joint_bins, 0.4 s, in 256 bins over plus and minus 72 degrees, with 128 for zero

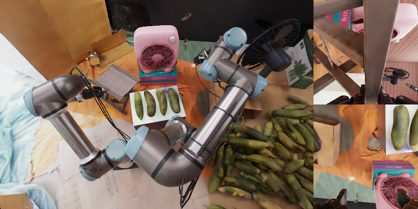R joints 45 -126 112 -94 -70 -41, 373 -282 589, 46 3 -89, 1 100 3, 87. L joints 119 -44 92 -56 -160 262, 482 358 245, 15 -99 -4, 3 -4 100, 22. Camera -196 16 1249, 46 -2 -89, -9 -100 -2

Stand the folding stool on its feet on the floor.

128 128 128 128 128 128 255 128 128 129 127 128 128 1
